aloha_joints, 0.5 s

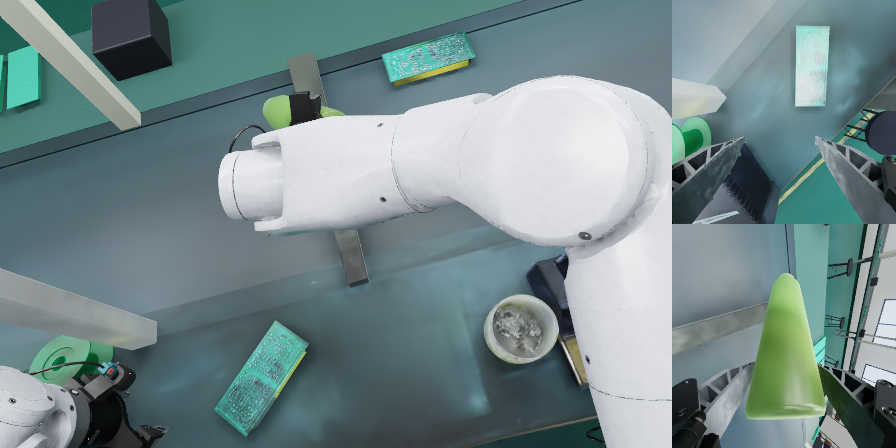R joints 20 -89 -40 -80 97 59 -26, 575 -8 220, 69 -24 -68, 67 -13 73, 65. L joints -85 -44 122 -131 -79 28 -20, 231 344 162, 6 -6 -100, -73 -68 0, 81. Camera 141 -47 857, 39 8 -92, -21 -96 -17
[-1.485, -0.761, 2.125, -2.280, -1.383, 0.485, -0.342, 0.99, 0.346, -1.557, -0.697, -1.398, 1.695, 1.036, -0.460, 0.79]

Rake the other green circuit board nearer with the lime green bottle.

[-1.485, -0.761, 2.125, -2.280, -1.383, 0.485, -0.342, 1.00, 0.464, -1.595, -0.933, -1.340, 1.493, 0.907, -0.135, 0.29]
